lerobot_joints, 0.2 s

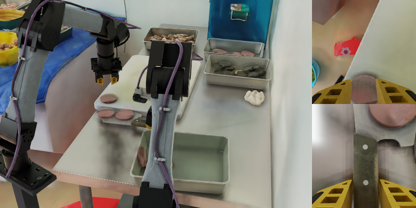R joints 26 133 104 -57 -29 -81, 372 45 27, -17 46 -87, 95 33 -2, 28. L joints 3 118 93 -53 -12 -41, 440 290 77, 20 23 -95, 72 -70 -2, 26. Camera -421 -526 687, 70 49 -52, 57 -82 0
{"right_j1.pos": 26.2, "right_j2.pos": 133.2, "right_j3.pos": 103.5, "right_j4.pos": -57.1, "right_j5.pos": -29.0, "right_j6.pos": -81.5, "right_grip.pos": 30, "left_j1.pos": 3.2, "left_j2.pos": 118.1, "left_j3.pos": 93.4, "left_j4.pos": -52.9, "left_j5.pos": -12.3, "left_j6.pos": -40.9, "left_grip.pos": 28}

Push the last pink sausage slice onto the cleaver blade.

{"right_j1.pos": 26.7, "right_j2.pos": 132.9, "right_j3.pos": 102.2, "right_j4.pos": -56.3, "right_j5.pos": -28.8, "right_j6.pos": -80.7, "right_grip.pos": 0, "left_j1.pos": 4.4, "left_j2.pos": 121.9, "left_j3.pos": 94.7, "left_j4.pos": -51.0, "left_j5.pos": -10.0, "left_j6.pos": -39.0, "left_grip.pos": 26}
